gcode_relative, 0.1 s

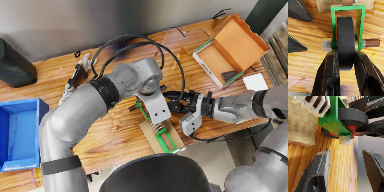R 260 -101 58, 49 79 -37, 48 11 87, 43. L 277 -42 75, 1 0 -100, -18 98 0, 19. Camera 87 15 698, 30 -8 -95, -27 -96 0

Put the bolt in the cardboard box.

T1 G91 G1 X2.3 Y2.3 Z-0.9 A0.0 B0.2 C0.2 S42.1
T2 G91 G1 X0.1 Y0.5 Z0.0 A0.0 B0.0 C0.0 S0.0
